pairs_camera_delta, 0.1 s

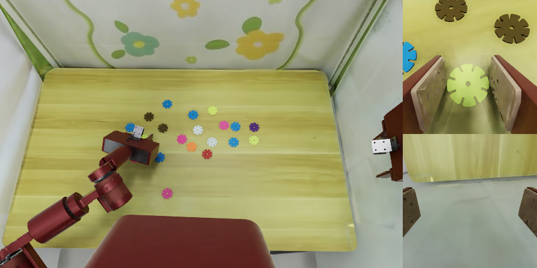R 404 53 692, 1 36 93, 6 -93 36, 74. L -181 8 983, 19 -28 94, 95 28 -11, 32. Camera 930, 0 -38 -93

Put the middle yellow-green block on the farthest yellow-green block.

R: position x=-1 y=+2 z=+0 | L: position x=+0 y=+0 z=+0 rotation rx=+0.0 ry=+0.2 rz=-0.1 grip=-7
